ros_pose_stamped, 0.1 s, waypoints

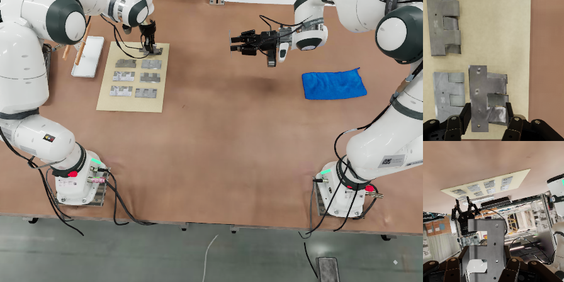R 488 -68 222, -2 99 -17, -97 2 23, 51. L 605 312 48, 0 4 -100, 100 0 0, 51. Camera -285 1 1067, 37 0 -93, 4 -100 2
right_pose: {position: {x: 0.4880, y: -0.0683, z: 0.2217}, orientation: {x: -0.479, y: 0.594, z: 0.511, w: 0.395}}
right_gripper: {position: 0.0511}
left_pose: {position: {x: 0.6049, y: 0.3119, z: 0.0479}, orientation: {x: -0.706, y: -0.708, z: -0.013, w: 0.012}}
left_gripper: {position: 0.0512}

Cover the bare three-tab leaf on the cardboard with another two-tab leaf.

right_pose: {position: {x: 0.5034, y: -0.0370, z: 0.2122}, orientation: {x: -0.408, y: 0.606, z: 0.573, w: 0.372}}
right_gripper: {position: 0.0318}
left_pose: {position: {x: 0.6143, y: 0.3007, z: 0.0270}, orientation: {x: -0.699, y: -0.715, z: 0.002, w: 0.002}}
left_gripper: {position: 0.0318}
